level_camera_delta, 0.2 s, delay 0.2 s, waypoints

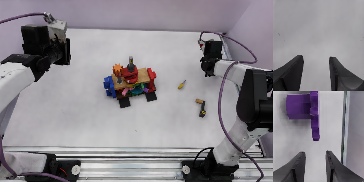R 434 640 454, 57 63 52, 74 -68 1, 22. L -285 524 435, 1 58 81, 99 12 -10, 29. Camera 704, 3 89 46, 100 -3 0

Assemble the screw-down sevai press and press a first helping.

R499501500500499500500 L448537530514460499499
